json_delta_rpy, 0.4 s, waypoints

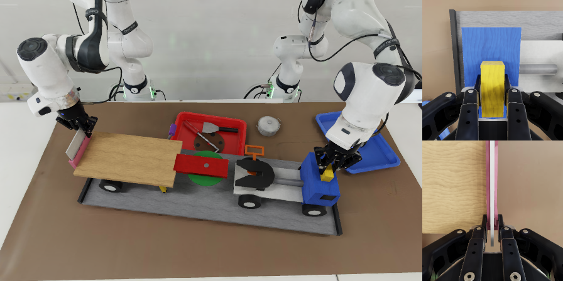R 491 -477 211, -1 -1 -100, -15 -99 1, 16. L 675 321 242, 16 -4 -99, -16 -99 1, 28. Camera 1029 -78 907, -58 5 -81, 4 100 3

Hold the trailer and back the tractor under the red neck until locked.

{"right": {"position": {"x": -2.4, "y": 0.6, "z": 1.9}, "grip": 0.00}, "left": {"position": {"x": -23.9, "y": -121.6, "z": 0.1}, "rotation": {"roll": 0.4, "pitch": -0.4, "yaw": 0.3}, "grip": 0.00}}
